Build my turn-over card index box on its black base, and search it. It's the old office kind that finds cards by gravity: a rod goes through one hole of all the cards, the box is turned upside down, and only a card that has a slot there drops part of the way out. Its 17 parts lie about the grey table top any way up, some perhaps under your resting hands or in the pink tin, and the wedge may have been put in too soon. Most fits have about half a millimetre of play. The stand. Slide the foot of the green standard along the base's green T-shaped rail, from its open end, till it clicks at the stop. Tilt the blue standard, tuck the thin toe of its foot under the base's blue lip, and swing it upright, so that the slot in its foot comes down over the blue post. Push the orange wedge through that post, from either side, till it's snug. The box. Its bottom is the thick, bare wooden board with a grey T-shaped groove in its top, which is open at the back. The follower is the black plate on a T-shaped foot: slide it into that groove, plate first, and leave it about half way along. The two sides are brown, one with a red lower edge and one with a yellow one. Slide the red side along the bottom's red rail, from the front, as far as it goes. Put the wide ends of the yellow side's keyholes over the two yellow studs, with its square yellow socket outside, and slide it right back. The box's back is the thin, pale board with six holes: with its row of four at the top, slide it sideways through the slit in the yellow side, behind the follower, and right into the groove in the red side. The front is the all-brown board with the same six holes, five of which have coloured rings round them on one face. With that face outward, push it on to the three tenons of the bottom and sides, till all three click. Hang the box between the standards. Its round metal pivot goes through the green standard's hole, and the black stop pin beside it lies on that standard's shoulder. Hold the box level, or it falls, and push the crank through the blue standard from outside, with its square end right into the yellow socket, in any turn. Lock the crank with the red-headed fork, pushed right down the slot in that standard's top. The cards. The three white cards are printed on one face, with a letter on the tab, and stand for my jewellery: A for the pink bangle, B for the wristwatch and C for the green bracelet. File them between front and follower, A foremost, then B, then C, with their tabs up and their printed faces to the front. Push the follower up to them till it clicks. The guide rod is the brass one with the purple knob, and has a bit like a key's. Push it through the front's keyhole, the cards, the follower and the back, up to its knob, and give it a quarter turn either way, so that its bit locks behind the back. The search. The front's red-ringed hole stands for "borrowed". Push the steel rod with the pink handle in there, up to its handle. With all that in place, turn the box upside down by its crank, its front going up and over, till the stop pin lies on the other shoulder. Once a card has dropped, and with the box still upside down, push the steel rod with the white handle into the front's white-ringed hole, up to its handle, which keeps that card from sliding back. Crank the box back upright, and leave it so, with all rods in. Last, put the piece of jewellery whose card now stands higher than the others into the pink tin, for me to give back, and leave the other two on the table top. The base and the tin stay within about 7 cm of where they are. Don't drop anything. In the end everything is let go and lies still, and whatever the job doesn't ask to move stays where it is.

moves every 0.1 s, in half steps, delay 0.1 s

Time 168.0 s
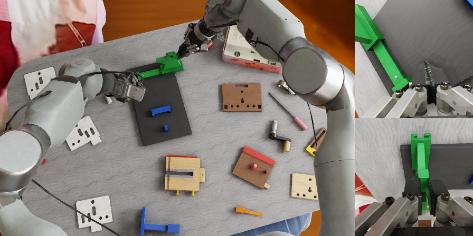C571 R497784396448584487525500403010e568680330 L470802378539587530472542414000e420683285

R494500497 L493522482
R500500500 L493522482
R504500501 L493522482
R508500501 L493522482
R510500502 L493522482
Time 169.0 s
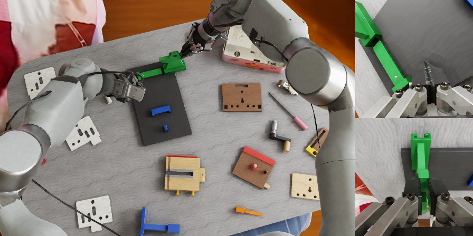C571 R499785396447583487525501403010e569681330 L470802378539587530472542414000e420683285

L493522482
L493522482
L493522482
L493522482
L493522482
L493522482
L493522482
L493522482
L493522482
R494500499 L493522482
R488500498 L493522482
R482500497 L493522482
R484502497 L493522482
R488502498 L493522482
R490500498 L493522482
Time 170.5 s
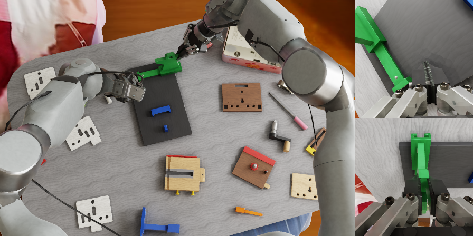C571 R496785395447583486526500403010e568681330 L470802378539587530472542414000e420683285

R488500498 L493522482
R484500497 L493522482
R486500498 L493522482
R492500501 L493522482
L493522482
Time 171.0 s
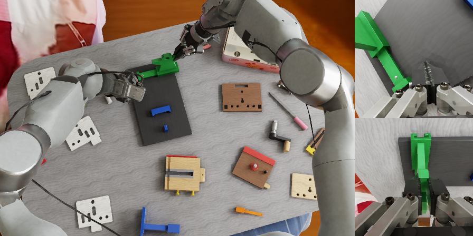C571 R494785395446583486526500403010e567681330 L470802378539587530472542414000e420683285

L493522482
L493522482
L493522482
L493522482
L493522482
L493522482
L493522482
L493522482
L493522482
L493522482
L493522482
R502500500500500500514 L493522482
R502500500500500500512 L493522482
R500500498500500500509 L493522482
R501502494 L493522482
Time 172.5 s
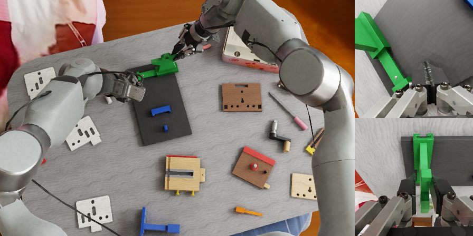C571 R493785396446583487525501403020e567681330 L470802378539587530472542414000e420683285

R501502492 L493522482
R503502492 L493522482
R501502492 L493522482
R501502492 L493522482
R501502492 L493522482
R515484495 L493522482
R527464499 L493522482
R533452506 L493522482
R532454504 L493522482
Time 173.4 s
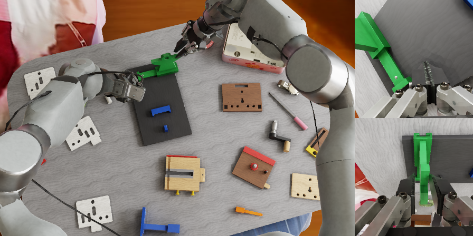C571 R496781396446583487525501403021e569679330 L470802378539587530472542414000e420683285

R521476496 L493522482
R509494494 L493522482
R504506491 L493522482
R503506492 L493522482
R503504494 L493522482
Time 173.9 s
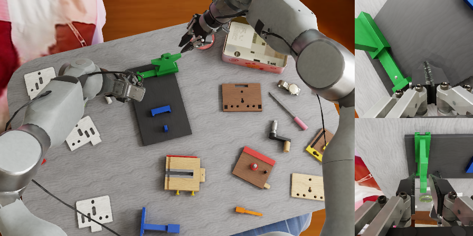C571 R499775397446583487525502403021e574674330 L470802378539587530472542414000e420683285

R503504494 L493522482
R503504494 L493522482
R503506492 L493522482
R501506492 L493522482
R501506492 L493522482
R503504492 L493522482
R503504492 L493522482
R503506492 L493522482
R503504494 L493522482
R503504494 L493522482
R532506502504498503480 L493522482
R561506511507498507480 L493522482
R581506514508500510489 L493522482
R548506504505498505500 L493522482
R543510499505498505500 L493522482
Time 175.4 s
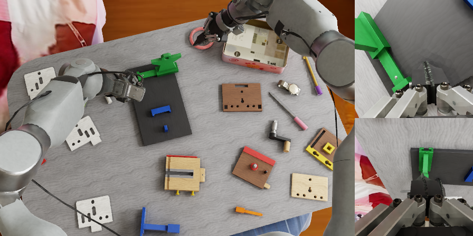C571 R510775401441581492525509403000e582673329 L470802378539587530472542414000e420683285

R552510503508496510500 L493522482
R578516510508500510500 L493522482
R548514502 L493522482
R526538492505498507500 L493522482
R520558491514496515500 L493522482
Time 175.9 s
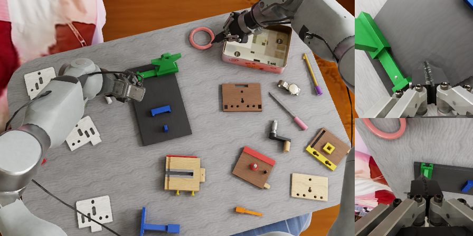C571 R522777404435576498524518405000e592675327 L470802378539587530472542414000e420683285

R531558485506498509500 L493522482
R492542476503498507500 L493522482
R445528478508498510500 L493522482
R431536463508496512500 L493522482
R457528466503496507500 L493522482
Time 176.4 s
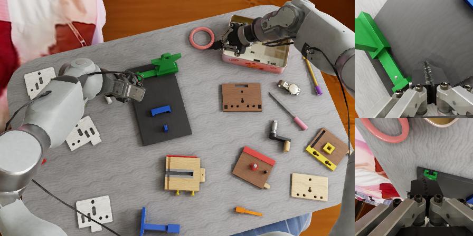C571 R520786404429570505522530407000e595680326 L470802378539587530472542414000e420683285

R461524469503498505500 L493522482
R445520476509498508500 L493522482
R439524465506496509500 L493522482
R443528468503496507500 L493522482
R446532474503496505500 L493522482
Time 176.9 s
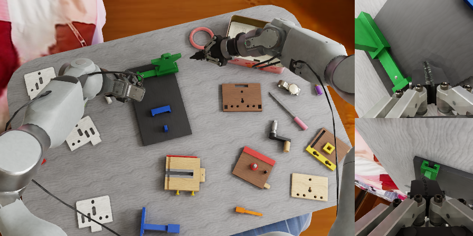C571 R505791398423563510520539410000e592683327 L470802378539587530472542414000e420683285

R444530482 L493522482
R453528488 L493522482
R459516491e482520501 L493522482
R462506487e487510502 L493522482
R458500482 L493522482
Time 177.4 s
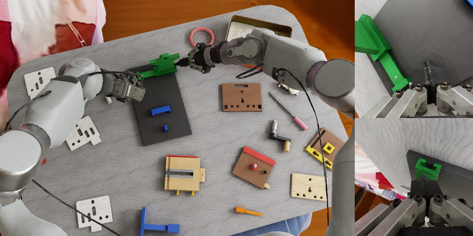C571 R493797396422562510520540411000e586688328 L470802378539587530472542414000e420683285

R459502479 L493522482
R471500483 L493522482
R478502486 L493522482
R482502489 L493522482
R480500486 L493522482
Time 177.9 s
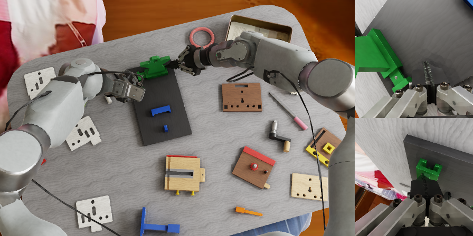C571 R487797394422561510520540411000e583689328 L470802378539587530472542414000e420683285

R484502487 L493522482
R484502487 L493522482
R482500487 L493522482
R482500487 L493522482
R484500487 L493522482
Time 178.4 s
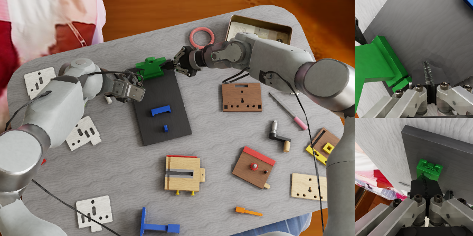C571 R483797393422561510520540411000e581689328 L470802378539587530472542414000e420683285

R490502490 L493522482
R492502488 L493522482
R492500488 L493522482
R492500488 L493522482
R492500488 L493522482
R492500488 L493522482
R492502488 L493522482
R494500489 L493522482
R494500489 L493522482
R494500489 L493522482
R494502491 L493522482
R494502491 L493522482
R494500491 L493522482
R500498490 L495518485
R506496491 L494514487
R510496492 L494512489
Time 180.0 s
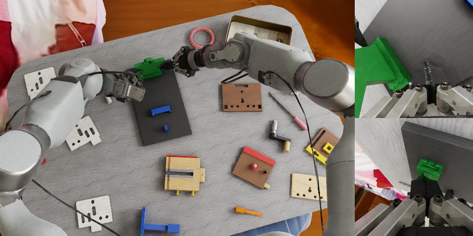C571 R483796393422561510520540411000e581688328 L470802378539587530472542414000e420683286

R513498496 L495508491
R516500501 L495506493
R520500503 L497504495
R520500502 L496502497e509488508
R516502501 L496502497e507488505
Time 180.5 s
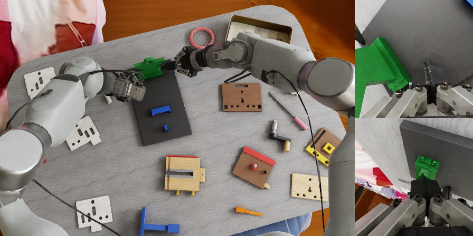C571 R484795392421561509520540411000e582687328 L470802378538588529471541413000e421683286

R510504502 L496502497
R508504501 L496502497
R508504501 L496502497
R508504501 L496502497
R508504501
R508504501
R508504501
R508504501
R506504501
R504502501
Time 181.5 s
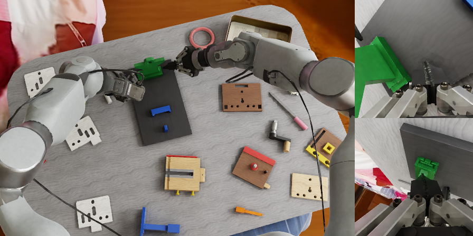C571 R485795392421561509521540411000e584687328 L470802378538588528471540413000e422681287

hold
hold
R522488492494504499530 L493476495
R544476483488510500530 L486450489
R530478477484514499524 L480432486
R504490466480514498507 L480430478
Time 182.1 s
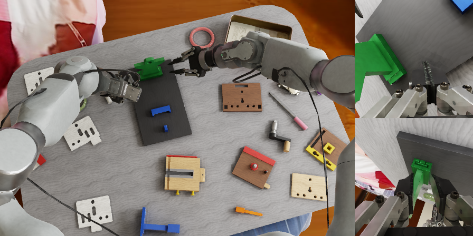C571 R491793391423563510516535408027e589684328 L466797375537589527471539413000e418677284

R487494457480512500500 L477438470
R494492466482514501500 L476442465
R495494471482514499500 L476442465
R493492470482514499500e502476500 L474442463
R494492479488510500500e498480502 L484458477
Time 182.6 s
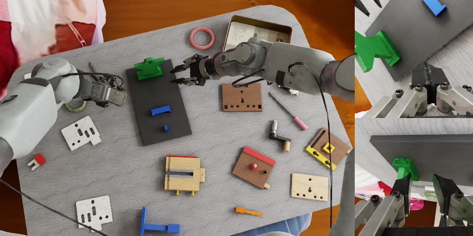C571 R492793383425565509505519402030e593680327 L459784367537589528471539413000e409666275

R498496477488508498500 L482460476e481464470
R497498473484514499500 L476456465e477460459
R495496471482516499500 L468446464
R494494479488508500500 L482460474
R493492481490508500500 L481466472
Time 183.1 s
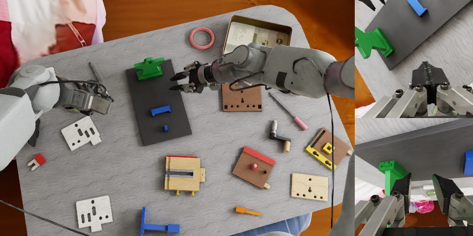C571 R491793377427568509492505400030e595676327 L451775357537589528471539413000e402657265

R498494477486514500500 L472464461
R495494469482516499500 L461460457
R494494477488510500500 L479468472
R494492475488512500500 L477476470
R497494469480520497500 L469480458
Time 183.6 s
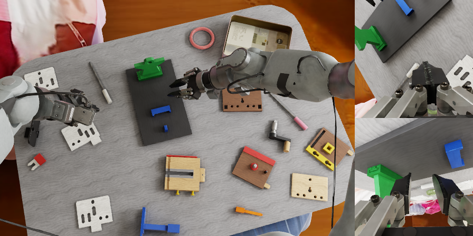C571 R491792371429570508481492402030e597675326 L443767347537589528471539413000e395653252

R493494468482514499500 L468484464
R492492466482516499500 L490486486
R499494461476524498500 L504488503
R493492450474526497500 L505492507
R493492450474526497500 L505492507
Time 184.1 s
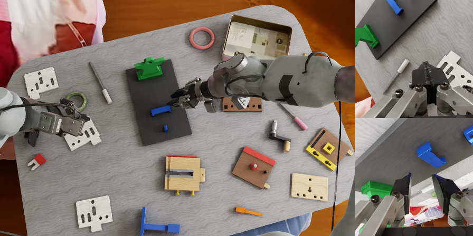C571 R491791364432573508464476410030e600674325 L437766341537589527471539413000e392652245

R491490448476524498500 L505492507
R495492450476526498500 L505492507
R493492450474526497500 L505492507
R495494450476526498500e505494497 L505492507
R495494450476526498500 L503494505
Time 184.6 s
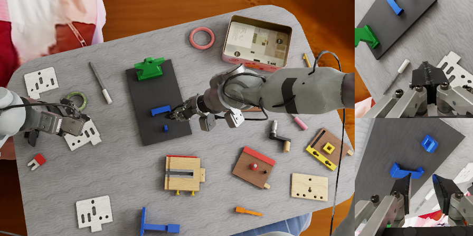C571 R490790351437577508440457432030e604674323 L438766341537589528471539413000e392652245

R499496449476526496500 L502496502
R496494453476528496500
R493494448476528498500
R494496452480524498500
R497496459482520497500
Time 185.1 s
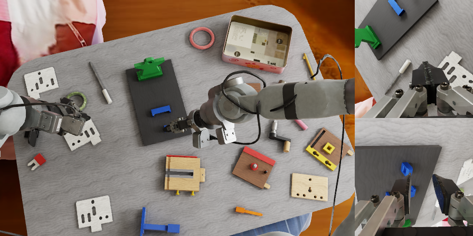C571 R490789340441581507424448461030e605674323 L438765341537588528471540413000e392652245

R498496467486518498500
R495496481494510501500
R497498481494506499500
R499498484492510499500
R497496485492508499500
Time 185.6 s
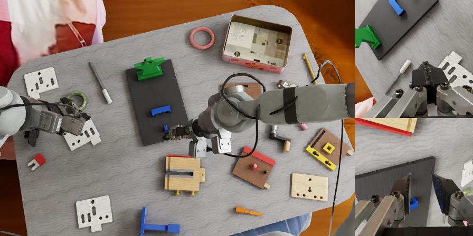C571 R490789334444582506419446476030e606675322 L438765341538588528471540413000e392652245

R499498484492508499500
R499498486494508499500
R497498483494508499500
R499498486494506501500
R497498491
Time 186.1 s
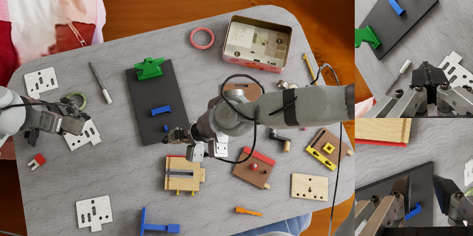C571 R490789331445583506417446485030e606675322 L438765341538588528471540413000e392652245

hold
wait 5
R500500480492514497500
R499498461483528495500
R495496446478528496500
R497496449480528497500
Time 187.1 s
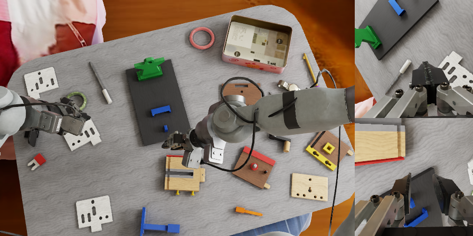C571 R490789327447585506415447500030e607677322 L438765341538588528471540413000e392652245

R499498451480530497500
R497498449480530497500
R499498451480530497500e489502504
R499496449480530497500e485498505
R501496451483528495500
